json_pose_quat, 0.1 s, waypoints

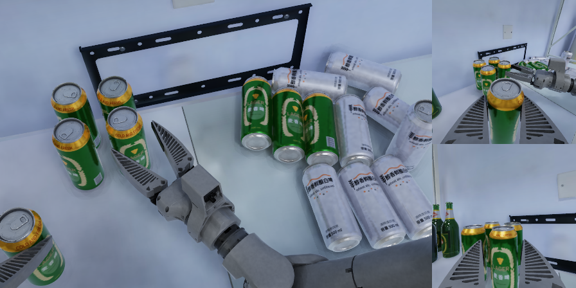R 502 227 132, 67 74 6, 74 -67 -3, 81. L 283 345 187, 86 -32 -40, -34 -94 2, 70. Camera 24 36 826, 57 6 -82, 10 -100 0
{"right": {"position": [0.502, 0.227, 0.132], "rotation": [0.303, -0.631, -0.270, -0.661], "gripper": 0.081}, "left": {"position": [0.283, 0.345, 0.187], "rotation": [0.104, 0.826, -0.138, 0.537], "gripper": 0.070}}

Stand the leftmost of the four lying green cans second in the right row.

{"right": {"position": [0.502, 0.225, 0.159], "rotation": [0.307, -0.612, -0.271, -0.677], "gripper": 0.084}, "left": {"position": [0.283, 0.346, 0.186], "rotation": [0.107, 0.822, -0.136, 0.542], "gripper": 0.030}}
